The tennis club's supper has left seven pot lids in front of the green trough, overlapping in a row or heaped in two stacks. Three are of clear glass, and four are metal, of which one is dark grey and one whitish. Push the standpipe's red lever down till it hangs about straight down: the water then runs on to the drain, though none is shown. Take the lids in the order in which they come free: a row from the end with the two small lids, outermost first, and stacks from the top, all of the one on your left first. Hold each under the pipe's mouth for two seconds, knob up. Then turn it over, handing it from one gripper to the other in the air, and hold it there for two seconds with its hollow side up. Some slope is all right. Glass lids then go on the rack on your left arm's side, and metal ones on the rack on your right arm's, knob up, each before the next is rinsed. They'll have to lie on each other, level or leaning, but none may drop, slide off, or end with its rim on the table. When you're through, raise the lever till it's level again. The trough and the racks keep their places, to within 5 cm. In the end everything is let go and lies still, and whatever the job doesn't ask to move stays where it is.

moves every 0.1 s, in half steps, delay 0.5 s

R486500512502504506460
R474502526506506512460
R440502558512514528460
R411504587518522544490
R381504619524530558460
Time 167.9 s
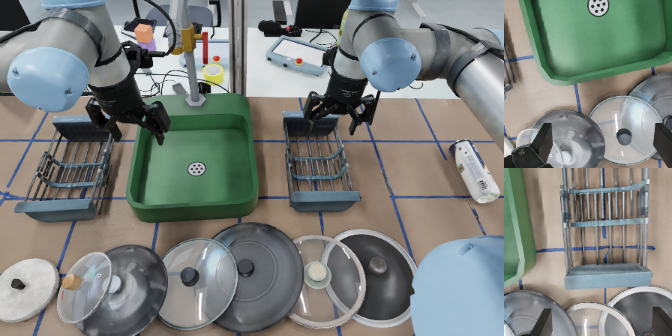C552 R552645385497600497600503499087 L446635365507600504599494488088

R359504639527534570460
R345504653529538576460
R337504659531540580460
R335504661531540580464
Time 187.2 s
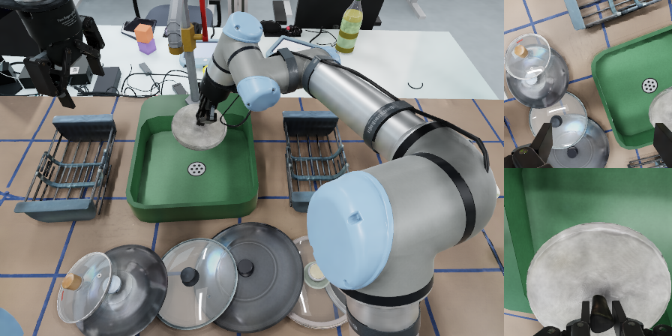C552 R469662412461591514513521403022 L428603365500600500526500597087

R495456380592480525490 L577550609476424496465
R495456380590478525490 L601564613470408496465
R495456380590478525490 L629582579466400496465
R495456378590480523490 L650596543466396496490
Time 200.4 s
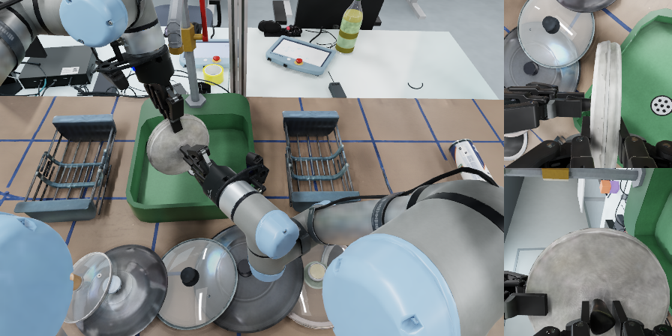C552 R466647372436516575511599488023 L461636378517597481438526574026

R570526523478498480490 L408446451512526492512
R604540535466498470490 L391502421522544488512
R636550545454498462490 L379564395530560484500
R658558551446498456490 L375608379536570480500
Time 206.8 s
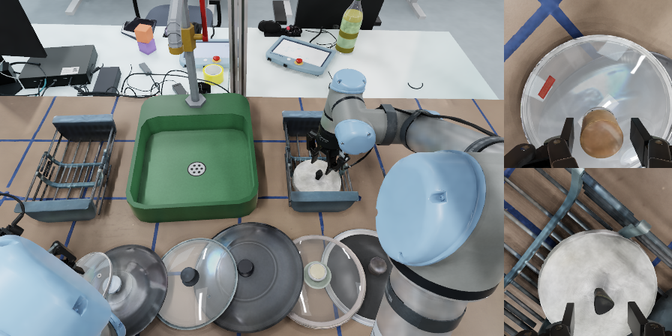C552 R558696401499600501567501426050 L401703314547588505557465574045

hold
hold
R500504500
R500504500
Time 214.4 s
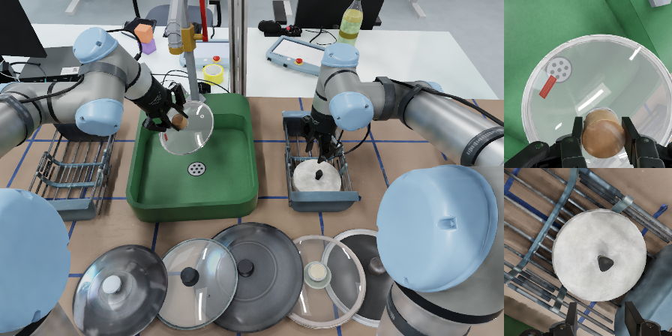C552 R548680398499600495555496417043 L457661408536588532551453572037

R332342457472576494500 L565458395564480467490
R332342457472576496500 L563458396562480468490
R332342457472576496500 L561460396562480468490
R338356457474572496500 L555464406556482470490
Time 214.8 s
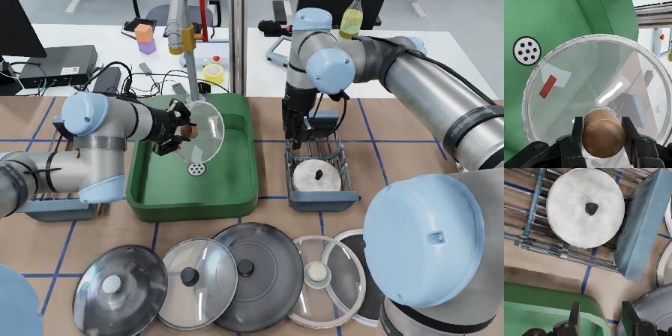C552 R530662394498599485528486405043 L466656395543568560536426558037

R344370455474568496500 L549468416548484474490
R374430453480554496500 L532478438534490480490
R402486451486538496500 L520486460522494488490
R434532457490524498500 L510494476512496492490
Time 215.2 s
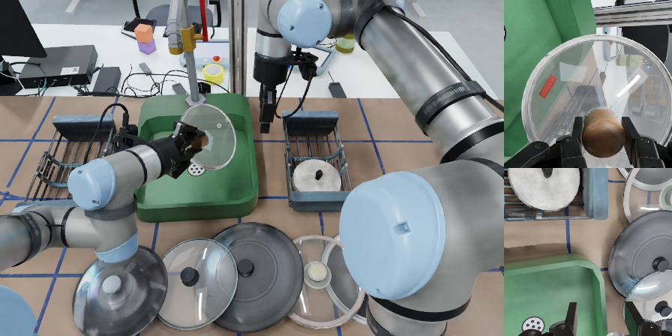C552 R510643389494597475497475403045 L474651383544543579521410537037

R456558462494514498500 L504500488506498496490
R474548474498506500460 L502502494
R486530484500504500460
R494514492500502500460
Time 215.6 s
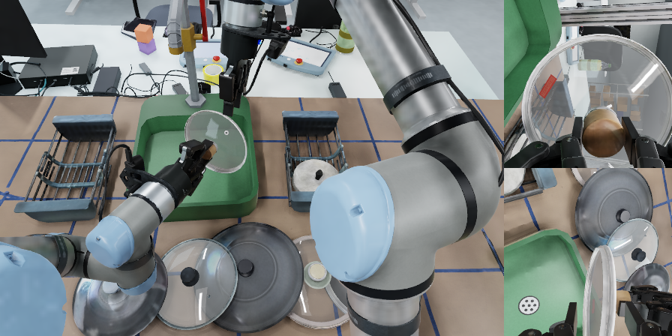C552 R491628384487594468470466411045 L480647374542520588509402518037

R498506496
R498500498500500500468
R498498498500500500482
R498498498500500500484
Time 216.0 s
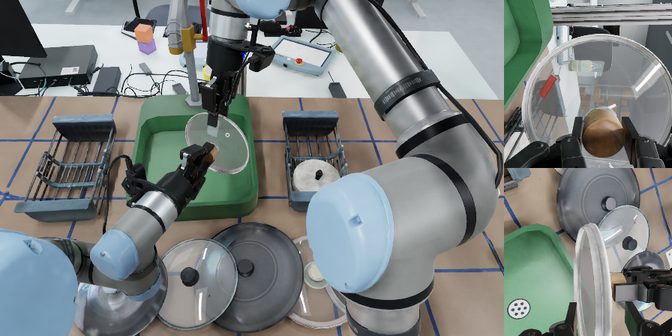C552 R485633380486593466463463415045 L481647371541516590506401514037

R498498498500500500484
R498498498500500500484 L500500502498500500528
L500500502498500500528
L500500502498500500528
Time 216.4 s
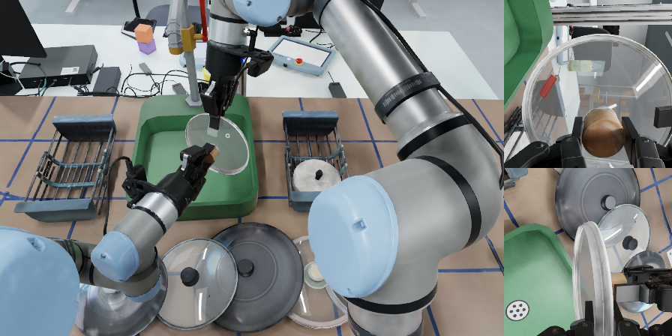C552 R485634379486593466463463415016 L481647371541516590506401514037

L500500500500500500528
L494496488500500500524
L488492474500500500509
L466498450
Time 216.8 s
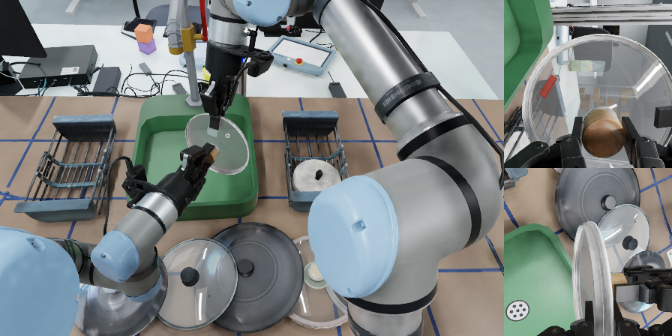C552 R485634379486593466463463415016 L481647371541516590506401515037

L449504430
R498502506508496498490 L430534445
R496508510516490494490 L420562465
R490518522536478488490 L428568487
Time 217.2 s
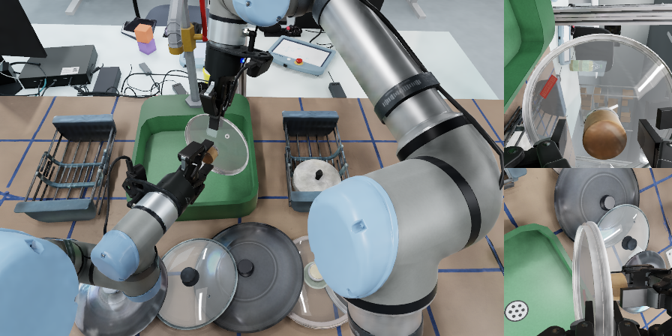C552 R484634379486593466463463415016 L481647371541516590506401515065

R482530530552468482490 L440568502
R476538540570458481490 L460548504
R470544546584450479490 L476530504
R468546550590448481490 L486518502
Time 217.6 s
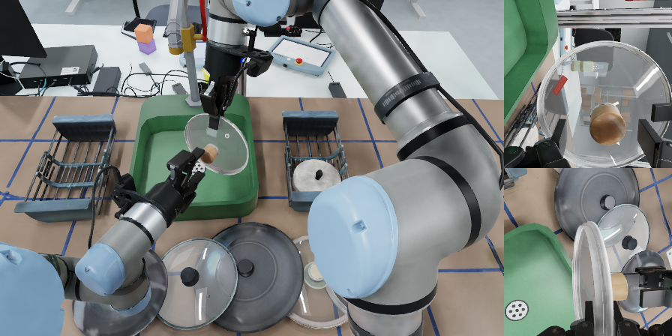C552 R484634379486593467463464414016 L475648365541516590506401515065

R466544550594446485490 L494508500
R466542548592448491490 L496504500
R468540546590450495490
R468536542584452501490
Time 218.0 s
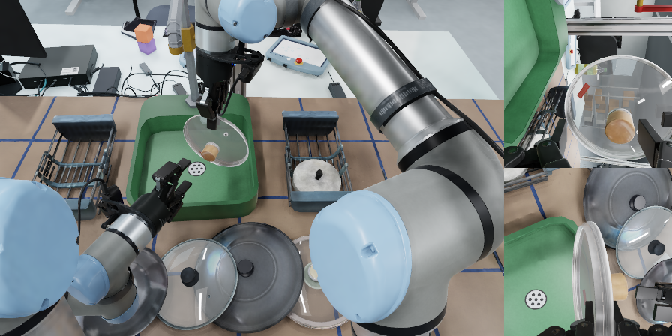C552 R482637382495599484472483405016 L468656364541516590506401515065

R470534540582454503490
R472532536578456507490
R474532534576458511490
R474530532572460515490
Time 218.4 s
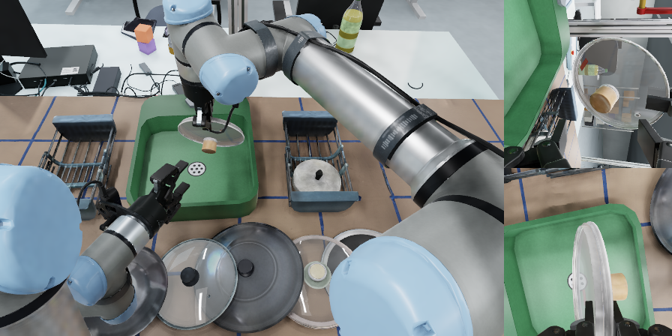C552 R478643389500598522494522403016 L467657364541516590506401515065

R474530532572460517490
R474532530568460521490
R476534532568460521490
R480530526558466520490
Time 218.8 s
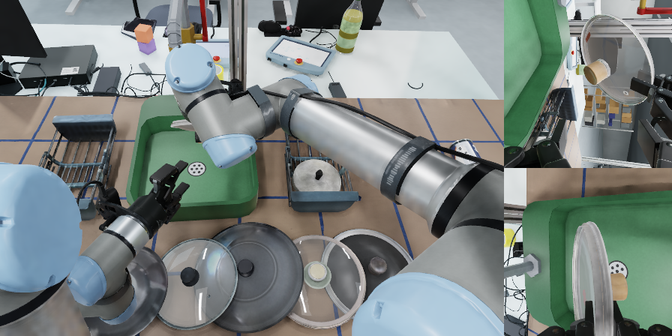C552 R474647394491584553512554417016 L466657364541516590506401515065

R484526522550470518490
R490518514534480512490
R496514508520488508490
R498510504510494504490
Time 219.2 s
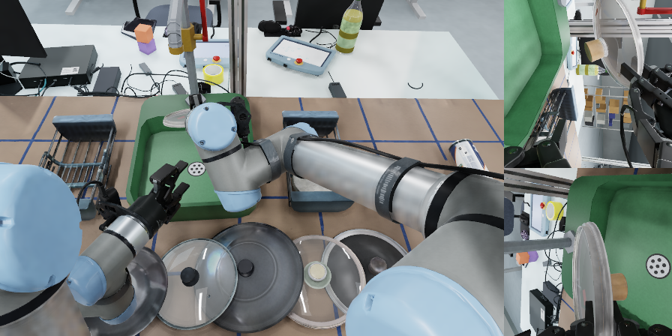C552 R470650399475564573519577439016 L466657364541516590506401515065

R500508502
R502508500
R502508500
R502508500
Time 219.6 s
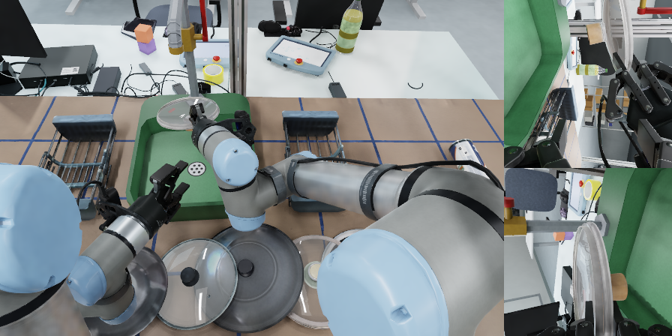C552 R467653402461545580519589460016 L466657364541516590506401515065

R502506500
hold
hold
hold
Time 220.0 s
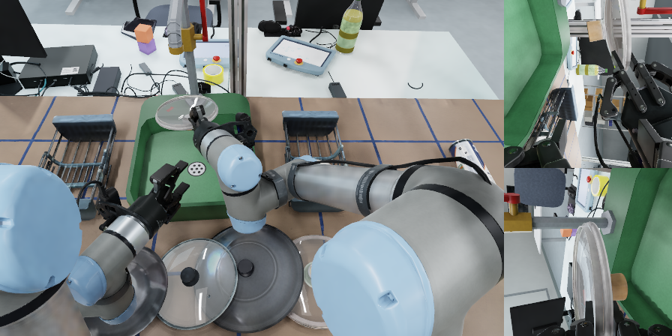C552 R467653402459542581519591463016 L466657364541516590506401515065

hold
hold
hold
hold
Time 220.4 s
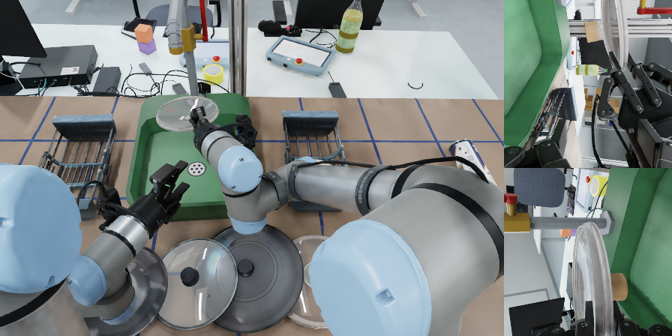C552 R467654402459542581519591463016 L466657364541516590506401515065

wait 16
R502496496494504496490
R506494492486508492490
R514488484470518486490
R518480478458526482490
R524476470446534480490
R528472466440538478490
R530470462436540479490
R532468460432542479490
R532466458430542483490
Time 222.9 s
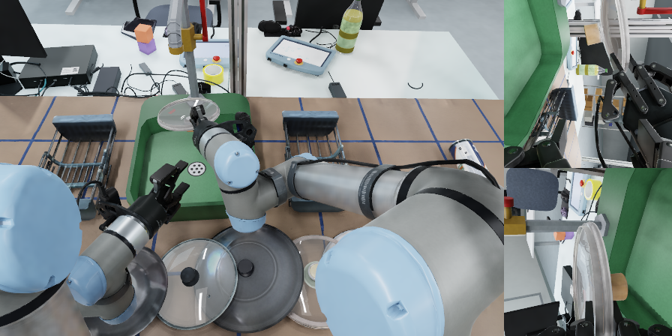C552 R468653401463547580520588457016 L466657364541516590506401515065

R532464456428542485490
R532462454424544489490
R534460452422546491490
R536460450416548495490
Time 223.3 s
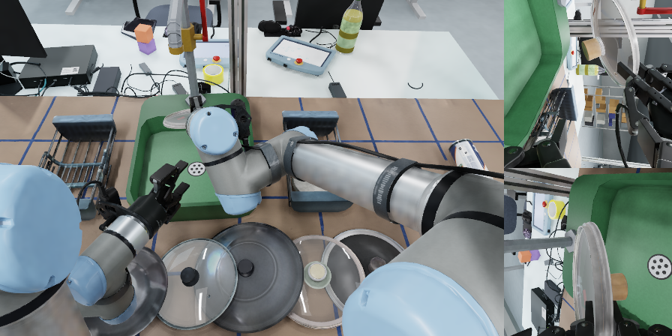C552 R471651398479568570519573435016 L466657364541516590506401515065

R536462448412552499490
R538458444406554505490 L508488494
R538454442402558511490 L516476490
R536454442404556517490 L532448478500498502500
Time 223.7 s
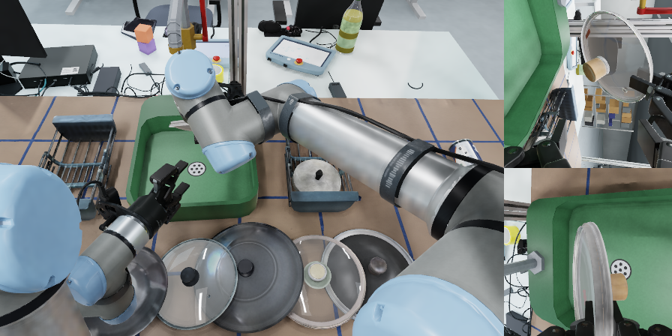C552 R474646393494587549509549414016 L466657364541516590506401515065

R534454444408556521490 L544424470
R528460454424546519490 L546420468
R522468464438538518490 L544424470
R514478476458526514490 L532444478
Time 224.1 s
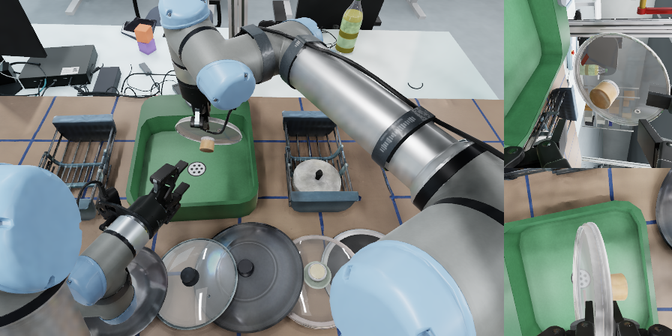C552 R478641388501599516490516402016 L467657364541517590506401515065

R508488486474516508490 L520464484
R504496494486510504490 L512478492
R502500498492504502490 L506488496
L502494498
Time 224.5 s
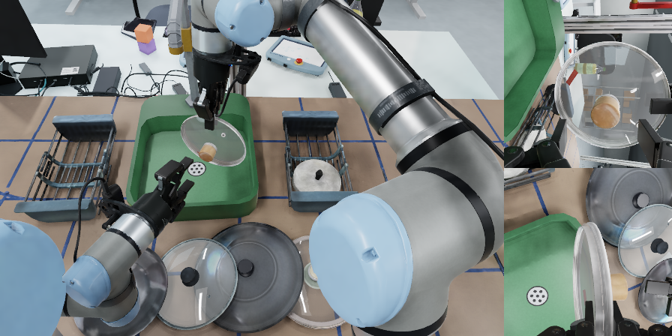C552 R482636381492598479469478408016 L471650361541517590507401516065

R502504500 L502496500
R502504500 L500498500
R502504500
hold
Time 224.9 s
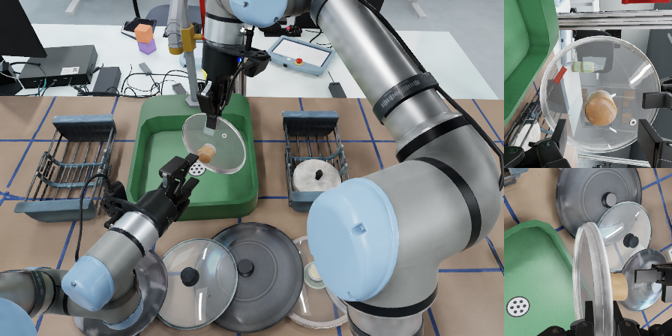C552 R483633379486593467463464414016 L474645359540517590507401516065

hold
hold
hold
L504502514
